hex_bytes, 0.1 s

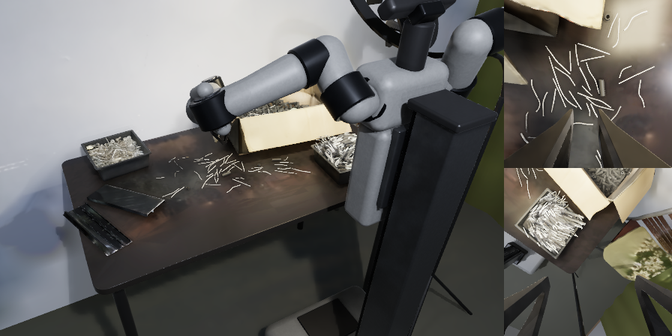R 416 366 1193, -15 95 27, 36 -20 91, 89. L -99 680 1117, 17 97 18, 48 7 -87, 24. Camera 814, 0 58 81, 100 0 0

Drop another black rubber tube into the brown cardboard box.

8008008008008008000257868468E27DF84579CB9F
